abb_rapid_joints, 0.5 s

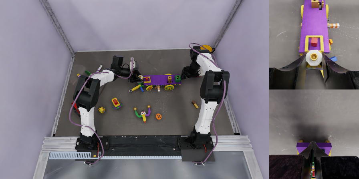R joints -2 121 101 -68 -2 86, 415 -285 70, 2 3 -100, -100 -2 -2, 0. L joints -21 118 78 1 63 36, 408 6 103, 2 -96 -30, -100 -2 1, 30. Camera -162 12 954, 49 4 -87, 0 -100 -4
T_ROB_R: MoveAbsJ [-2.3,121.5,101.2,-68.1,-1.7,86.4], vmax, fine, tool0;
T_ROB_R: g_MoveTo 0.0;
T_ROB_L: MoveAbsJ [-20.5,117.6,77.6,0.8,62.6,36.4], vmax, fine, tool0;
T_ROB_L: g_MoveTo 29.8;

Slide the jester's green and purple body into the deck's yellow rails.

T_ROB_L: MoveAbsJ [-20.1,117.7,75.9,5.9,63.3,33.7], vmax, fine, tool0;
T_ROB_L: g_MoveTo 0.3;
